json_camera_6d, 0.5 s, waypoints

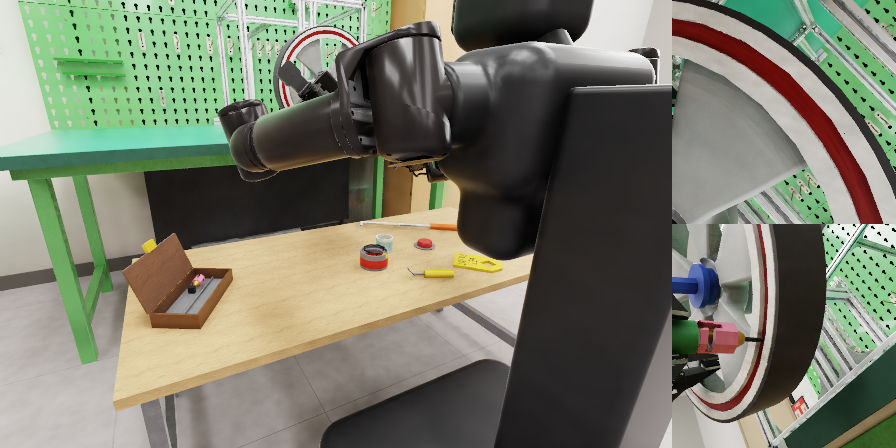R 60 -304 1078, -83 -53 20, -55 84 -6, 22. L -94 -367 1073, -31 -31 90, 66 -75 -3, 4. Camera 120, 0 -94 -33
{"right": {"position": [0.060, -0.304, 1.078], "rotation": [0.132, 0.159, 0.978, -0.546, 0.835, -0.062], "gripper": 0.022}, "left": {"position": [-0.094, -0.367, 1.073], "rotation": [-0.682, -0.587, -0.435, 0.663, -0.748, -0.029], "gripper": 0.004}}

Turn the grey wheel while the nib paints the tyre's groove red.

{"right": {"position": [0.060, -0.304, 1.078], "rotation": [0.133, 0.159, 0.978, -0.546, 0.835, -0.062], "gripper": 0.009}, "left": {"position": [-0.106, -0.390, 1.057], "rotation": [-0.664, -0.570, -0.483, 0.665, -0.746, -0.034], "gripper": 0.004}}
